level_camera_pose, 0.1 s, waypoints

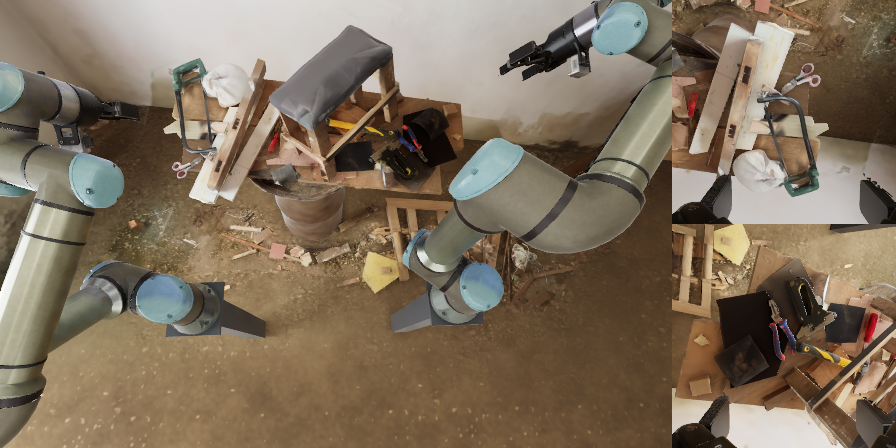R 466 686 687, -44 88 18, -89 -39 -24, 88. L -492 647 511, -1 86 51, -100 1 -4, 88. Camera 1092, 1 93 36, 100 -1 0
R617671422456588518411461476088 L377662378499586551400501496088

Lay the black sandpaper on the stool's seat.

R620688442437578500425439473088
